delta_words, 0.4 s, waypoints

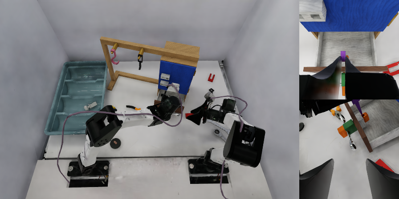R 237 836 429, -87 24 44, 50 39 77, 59. L 121 807 510, 24 35 90, 97 0 -26, 8. Camera 942, 1 85 53, 100 -1 0

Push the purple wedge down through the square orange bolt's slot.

R right 0 open 1 L right 4 up 2 away 3 tipaway 1 tipright 1 close 8
